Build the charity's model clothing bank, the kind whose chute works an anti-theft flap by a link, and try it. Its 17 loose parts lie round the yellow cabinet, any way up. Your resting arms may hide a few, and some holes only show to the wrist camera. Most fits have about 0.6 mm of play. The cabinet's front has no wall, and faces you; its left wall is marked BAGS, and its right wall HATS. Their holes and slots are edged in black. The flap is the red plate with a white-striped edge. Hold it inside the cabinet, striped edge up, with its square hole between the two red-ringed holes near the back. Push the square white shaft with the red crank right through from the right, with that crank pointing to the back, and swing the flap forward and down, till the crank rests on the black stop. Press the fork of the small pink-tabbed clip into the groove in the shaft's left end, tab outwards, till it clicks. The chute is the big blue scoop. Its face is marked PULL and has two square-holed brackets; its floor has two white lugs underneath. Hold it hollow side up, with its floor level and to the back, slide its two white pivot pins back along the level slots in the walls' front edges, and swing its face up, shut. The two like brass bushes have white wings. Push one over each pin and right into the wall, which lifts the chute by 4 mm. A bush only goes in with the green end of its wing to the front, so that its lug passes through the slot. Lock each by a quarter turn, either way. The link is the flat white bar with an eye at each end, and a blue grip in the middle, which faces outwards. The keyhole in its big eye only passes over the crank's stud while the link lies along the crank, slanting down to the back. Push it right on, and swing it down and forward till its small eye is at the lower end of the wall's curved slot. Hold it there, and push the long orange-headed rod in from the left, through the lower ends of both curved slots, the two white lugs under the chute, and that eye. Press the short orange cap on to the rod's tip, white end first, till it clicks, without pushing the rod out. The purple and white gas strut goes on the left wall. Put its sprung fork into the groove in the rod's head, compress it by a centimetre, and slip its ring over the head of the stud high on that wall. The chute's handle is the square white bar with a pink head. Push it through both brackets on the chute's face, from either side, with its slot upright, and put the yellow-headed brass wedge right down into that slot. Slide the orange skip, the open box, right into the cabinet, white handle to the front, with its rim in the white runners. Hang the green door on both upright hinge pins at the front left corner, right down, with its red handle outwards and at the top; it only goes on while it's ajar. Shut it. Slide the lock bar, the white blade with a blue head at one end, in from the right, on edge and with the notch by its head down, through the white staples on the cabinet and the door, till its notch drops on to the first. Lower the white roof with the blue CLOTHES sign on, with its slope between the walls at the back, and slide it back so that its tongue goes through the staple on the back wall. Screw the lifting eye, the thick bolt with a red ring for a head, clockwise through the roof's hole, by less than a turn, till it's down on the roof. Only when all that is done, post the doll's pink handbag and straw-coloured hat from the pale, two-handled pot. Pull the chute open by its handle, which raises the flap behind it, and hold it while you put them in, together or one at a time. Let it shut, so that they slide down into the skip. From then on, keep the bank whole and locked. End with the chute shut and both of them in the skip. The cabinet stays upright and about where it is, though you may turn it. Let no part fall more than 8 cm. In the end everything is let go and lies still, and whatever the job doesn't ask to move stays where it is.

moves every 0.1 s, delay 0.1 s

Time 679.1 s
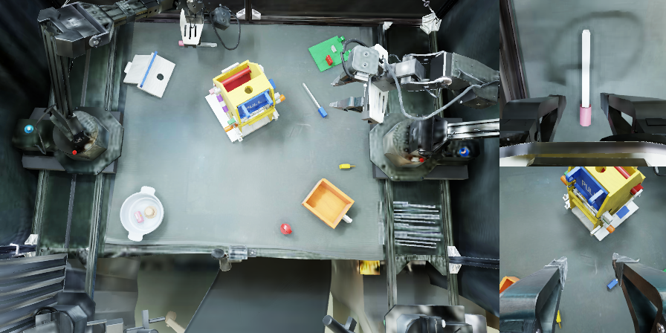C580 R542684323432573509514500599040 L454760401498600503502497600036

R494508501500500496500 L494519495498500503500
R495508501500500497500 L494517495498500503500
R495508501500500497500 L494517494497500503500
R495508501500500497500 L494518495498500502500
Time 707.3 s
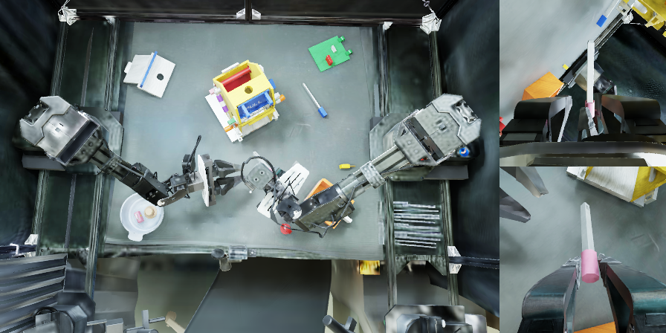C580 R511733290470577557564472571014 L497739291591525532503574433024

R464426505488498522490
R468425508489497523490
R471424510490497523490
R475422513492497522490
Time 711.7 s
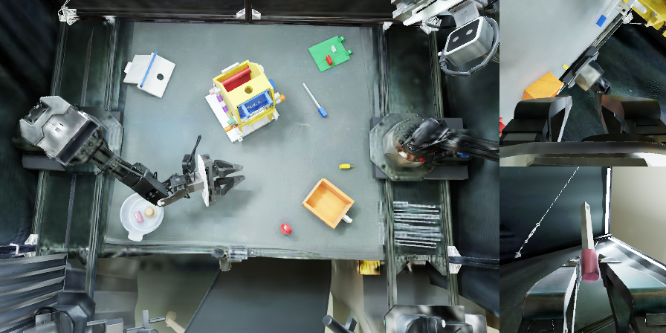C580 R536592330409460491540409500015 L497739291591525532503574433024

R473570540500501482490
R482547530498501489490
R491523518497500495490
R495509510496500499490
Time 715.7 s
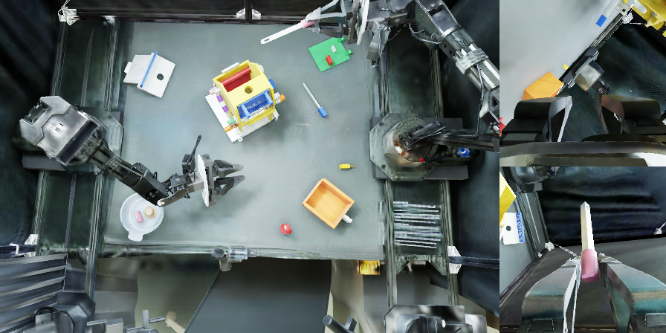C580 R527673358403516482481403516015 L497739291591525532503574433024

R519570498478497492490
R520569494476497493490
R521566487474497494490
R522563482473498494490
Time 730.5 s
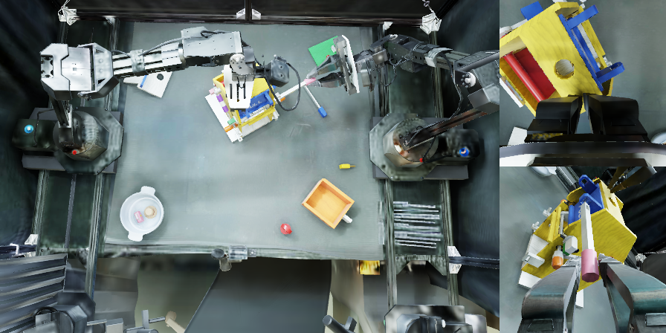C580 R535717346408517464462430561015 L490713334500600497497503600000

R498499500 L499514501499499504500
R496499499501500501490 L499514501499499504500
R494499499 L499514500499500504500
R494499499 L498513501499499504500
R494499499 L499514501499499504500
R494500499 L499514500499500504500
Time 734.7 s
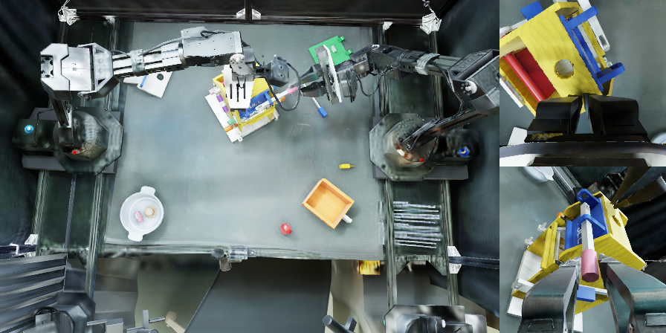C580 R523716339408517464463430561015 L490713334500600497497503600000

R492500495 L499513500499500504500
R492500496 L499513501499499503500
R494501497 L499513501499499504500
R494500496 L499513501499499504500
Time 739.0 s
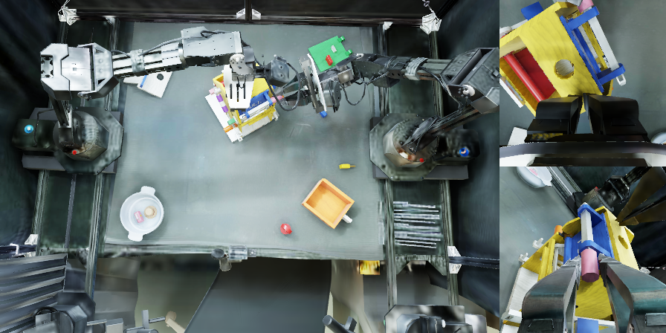C580 R513716333408517464463430561015 L490713334500600497497503600000

R496499498 L499514501499499504500
R496500498 L499513500499499503500
R495500498 L499514501499499504500
R500500500 L499514501499499504500
L499513501499499504500
L499513501499499504500
L499513501499499504500
R500500500500500500514 L499513500499499504500
R500500500500500500512 L499513500499500504500
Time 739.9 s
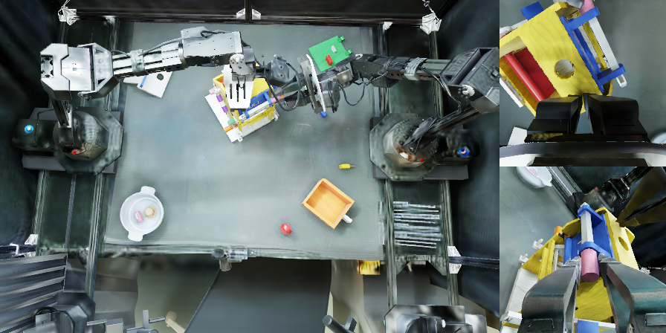C580 R513716333408517464463430561015 L490713334500600497497503600000

R499499500500500500509 L499513501499499504500
L499514501499499504500
L499513501499499504500
L499514501499499504500
L499513502499499504500
L499514501499499504500
L499514500499499504500
L499514500499499504500
L499514501499499504500
L499514501499500504500
L499513500499499503500
L499514501499499504500
L499513501499499504500
L500513501499499503500
L499514500499499504500
L499513500499499503500
L500501500
L500480500500500501500
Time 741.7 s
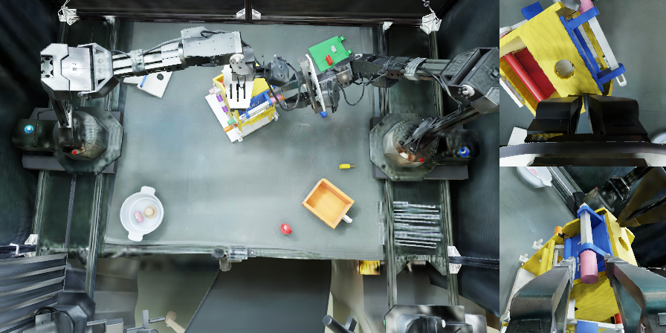C580 R513716333408517464463430561025 L490713334500600497497503600000

L500470500
L501474500
L500488500
L501496500
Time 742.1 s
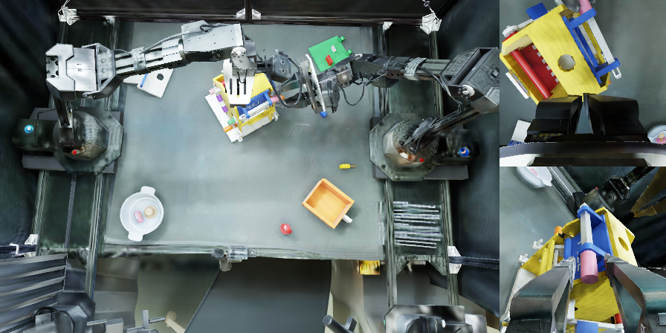C580 R513716333408517464463430561025 L489707334498600497497503600000

L502497499
L501496500
L501496499
L501497500
L501497500
L501496500
L501497500
L501497500
L501497500
L501497499
L501498500
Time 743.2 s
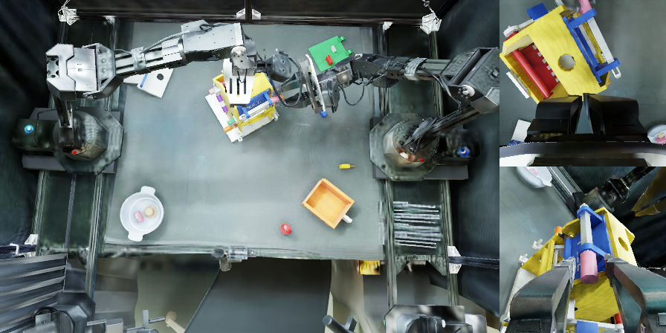C580 R513716333408517464463430561025 L489707334498600497497503600000

hold
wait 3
R509499503
R515498506
R519497508
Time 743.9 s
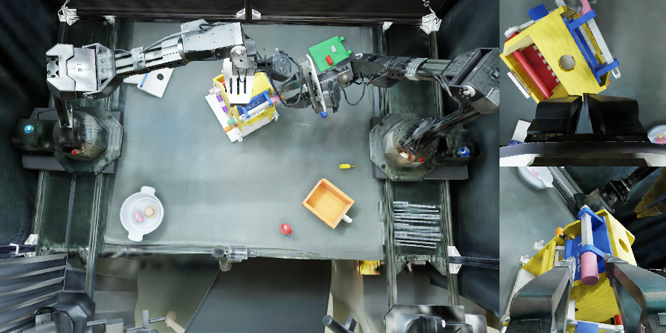C580 R514716333408517463463430561025 L490706334498600497497503600000

R514499506
R512501503
R511501503
R512501503
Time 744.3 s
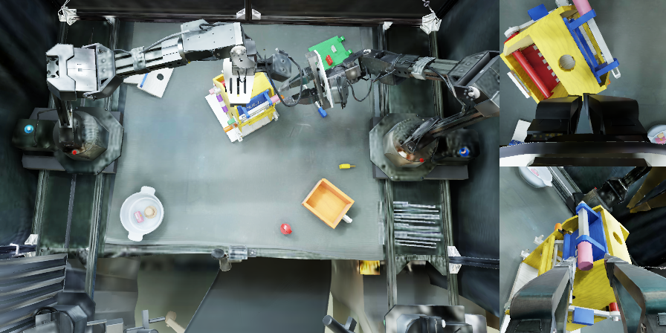C580 R518714335408517464463429560025 L490706334498600497497503600000

R511501504
R511502503
R510502502
R509502502
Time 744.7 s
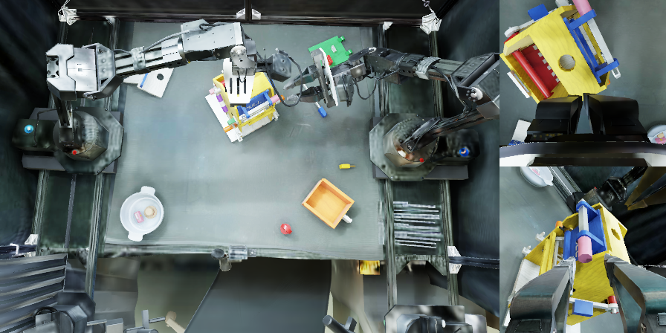C580 R521714336408517464463429560025 L490706334498600497497503600000

R507502502
R505502501
R503502500
R503503500
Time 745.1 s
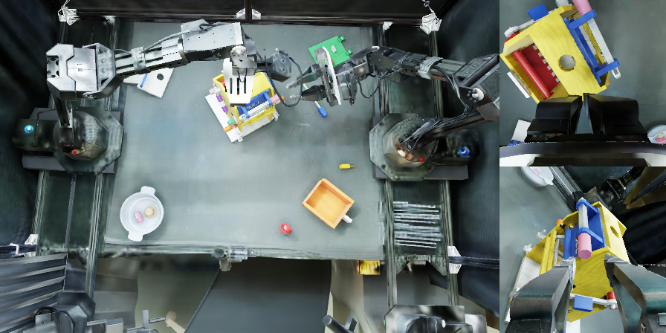C580 R522714336408517464463429560025 L490706334498600497497503600000

R502503500
R502503500
R503503500
R502503500
R502503500
R502503501
R502503500
R502503500
R502503500
R502504500
R502503500
R502503500
R502503501
R502503500
R502503500
R502503501
R502503500
R502503500
R502504501
R502503500
R502503500
R509509496501493497538
R516515490503485494538
R528525486504478491524
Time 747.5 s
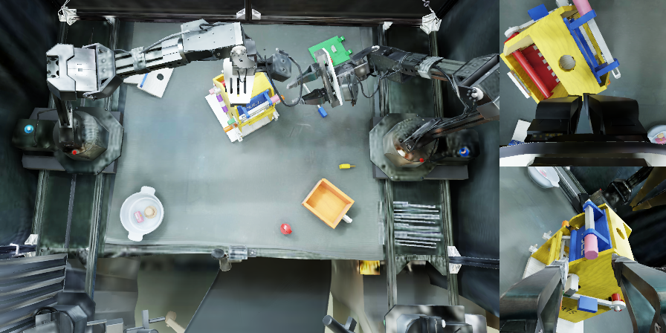C580 R524715334411519459458429557048 L490706334498600497497503600000

R537534482504475489506
R542538478504474489500
R543539477504475490500
R544539477504476491500
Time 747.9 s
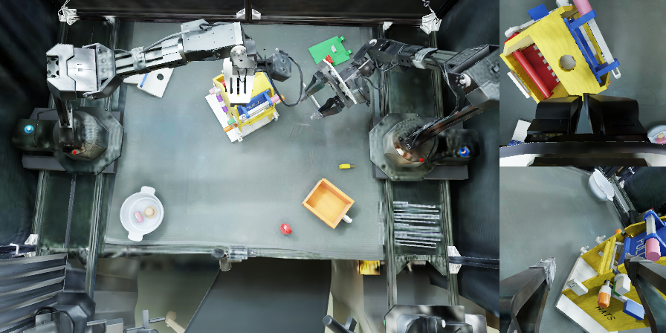C580 R536726327430532436435434538062 L490706334498600497497503600000

R544539478504477491500
R546540476504477490500
R547541474503477489500
R547541473503475489500
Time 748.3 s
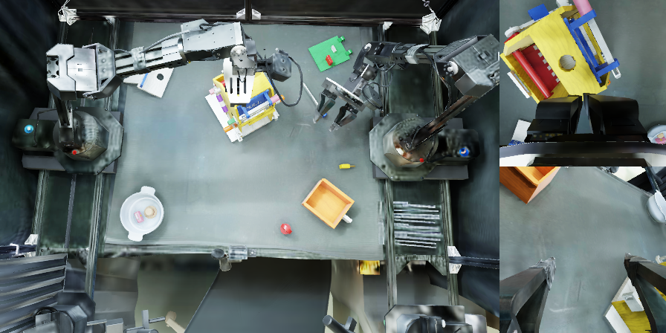C580 R551740320454543422421440513062 L490706334498600497497503600000

R548541472503473488500
R541533475503473488500
R533526480503475489500
R521515487502484493500
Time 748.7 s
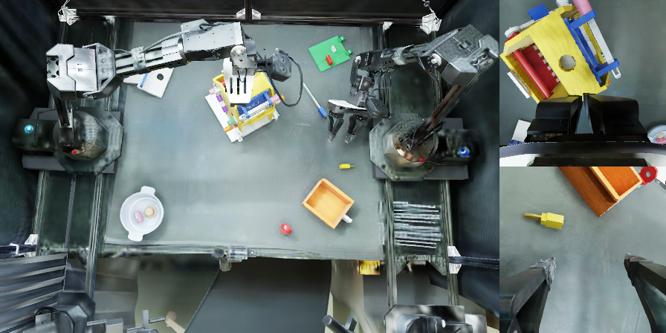C580 R565752312485551416414451486062 L490706334498600497497503600000

R511507493501493497500
R505503498
R503502498
R503501498
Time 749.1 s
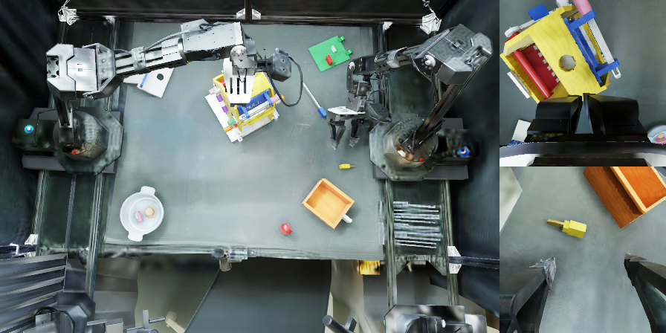C580 R568755310495553416414455477062 L490706334498600497497503600000

R503501498
R503501498
R504501497
R503501498
R503501497
R504500497
R503500498
R503501498
R503500498
R503500498
R503500498
R503500498
R502501498
R502500498
R502500498
R502500499
R502500498
R502500498
R502500498
R502500499
R502500499 L492496498501499493500
R502500499 L483493496502498488500
R502500498 L464482491502497480500
R502500498 L450475488503497475500
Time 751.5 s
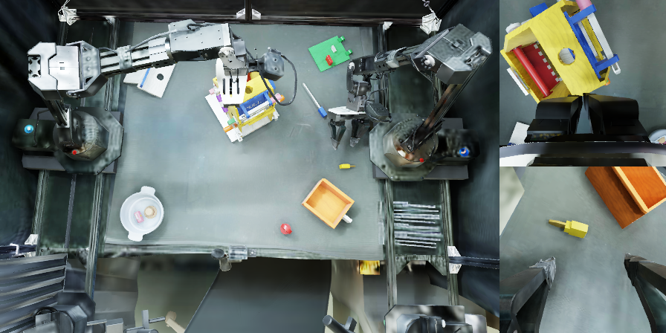C580 R569755310495553416414455476062 L486705333507600498495502600000

R502500498 L443473487503497474500
L441476486503497475500
L442479487503497475500
L441480487502498475500
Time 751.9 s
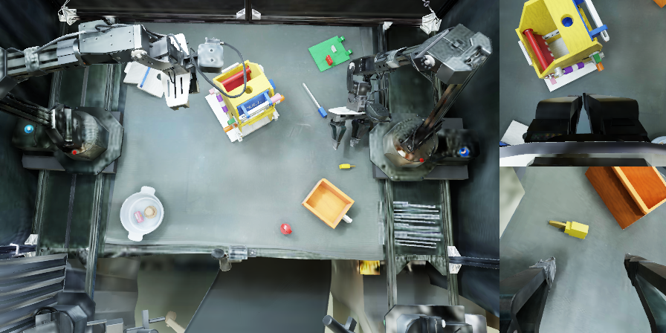C580 R569755310495553415414455476062 L466695330538592502491501600000

L453484489502498477500
L463490492502498479500
L482499495502499488500
L495504498501500496500
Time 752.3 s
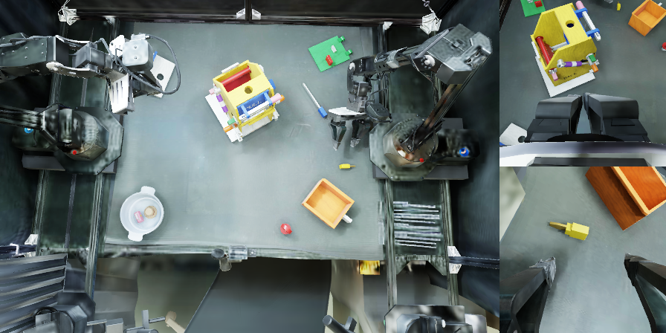C580 R569755310496553415414455477062 L450686327563577506488502599000

L502508499
L504507499
L504508499
L504508499
L504508499
L504507499
L504507499
L503507500
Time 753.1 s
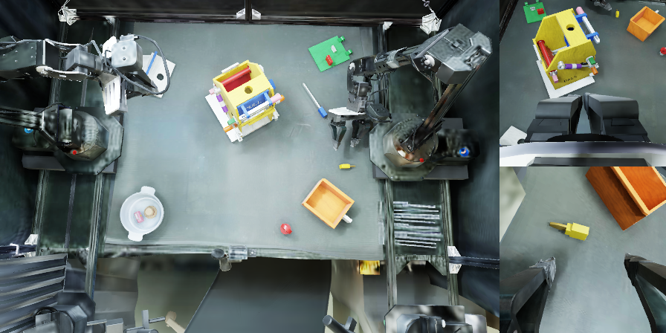C580 R569755310496553415414455477062 L449686326566575506488502599000

L503506500
L503506500
L503506500
L503507500
L503506500
L503507500
L503506500
L503506500
L503507500
L503506500
L503506500
L503506500
L503506500
L503506500
L502505500
L501503500
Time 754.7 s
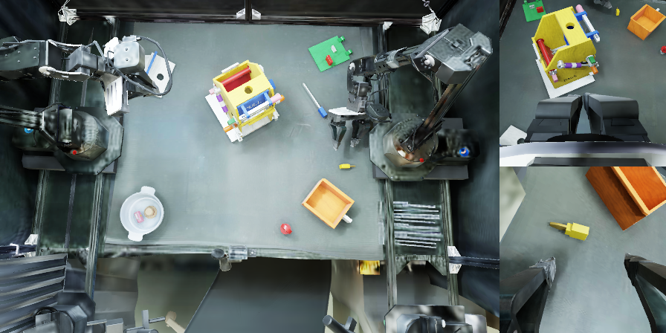C580 R569755310496553415414455477062 L449687326565576506488502599000

hold
hold
hold
R501505510509502498469
R504509519519504496469
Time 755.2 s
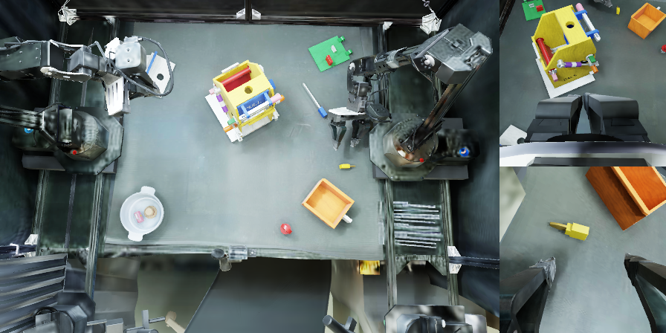C580 R569756310496554416414456476057 L449688326564576506488502599000

R494508533531513496481
R483505543537521499500
R469496543536530505500
R459488540532534510500
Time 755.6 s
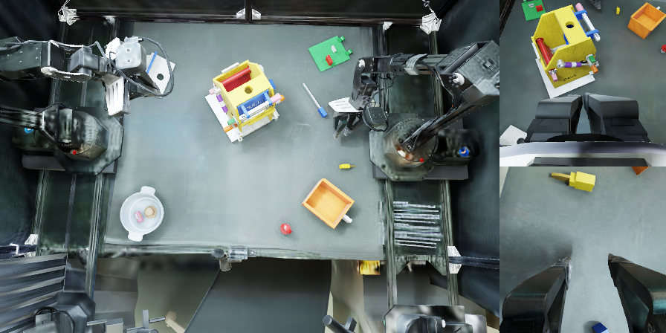C580 R566758322484580442408467480032 L449688326564576506488502599000

R452478533523538515500
R447470530516541520500
R449464525508543522500
R452461522503544524500
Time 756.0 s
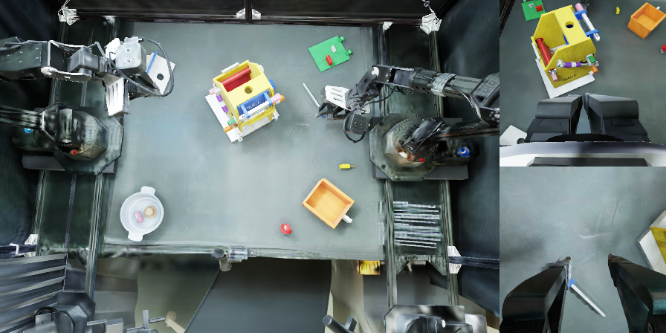C580 R549751334450585481413452514032 L449688326564576506488502599000

R462464519496545523500
R470466518490545522500
R483476516485546517500
R493485514481546514500
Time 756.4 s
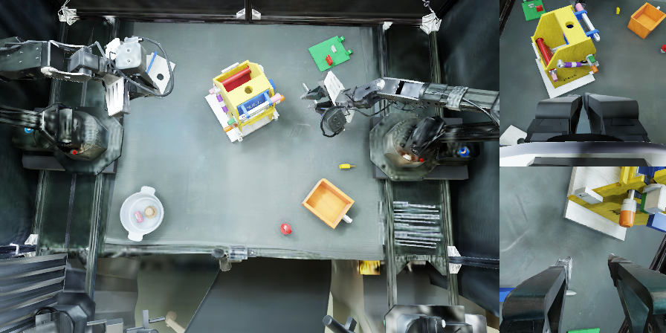C580 R536739341428568512448436557032 L449688326564576506488501599000

R506501507479545506500
R514512501478544500500
R526527485475541489500
R534536470473537481500
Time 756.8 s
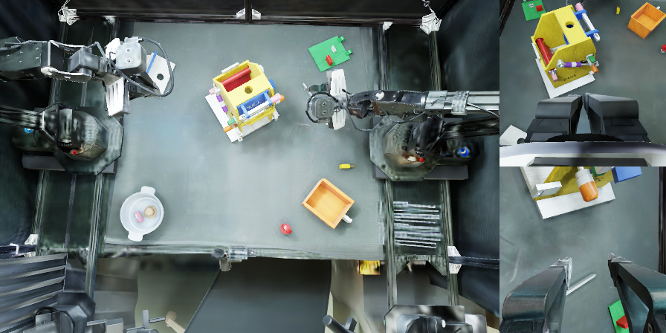C580 R539740344436569533492451587032 L449688326564576506488501599000

R535535456475529475500
R534531448477522472500
R532522442480513470500
R530515439482507468500
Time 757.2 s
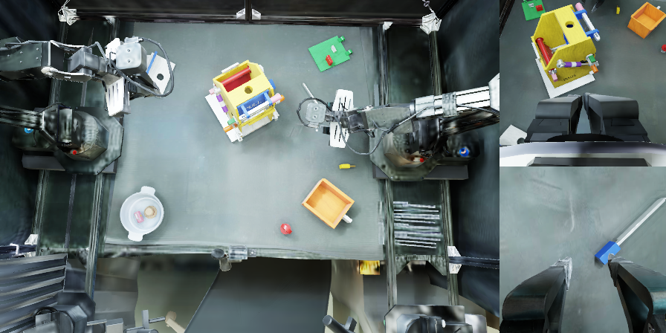C580 R554753330473593526513477596032 L449688326564576506488502599000

R528508435483500467500
R526502432483494466500
R519497441486490470500
R511493452488487476500
